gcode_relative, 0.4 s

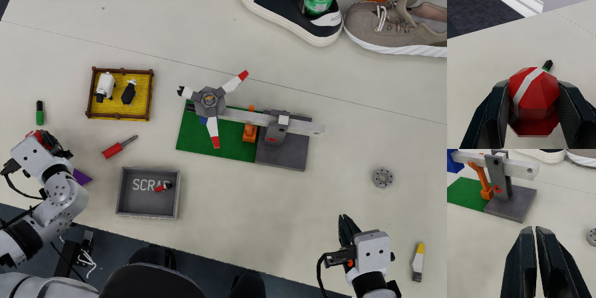R 247 -226 149, 83 43 -36, 45 -89 -1, 3. L 253 371 75, 56 75 -34, 82 -57 8, 36. Camera 79 -60 947, 28 8 -96, 27 -96 0

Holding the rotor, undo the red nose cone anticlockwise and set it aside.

T1 G91 G1 X-0.2 Y-0.1 Z-0.3 A0.0 B0.0 C0.0 S2.8
T2 G91 G1 X-18.5 Y20.2 Z-18.6 A1.9 B1.6 C4.3 S24.8
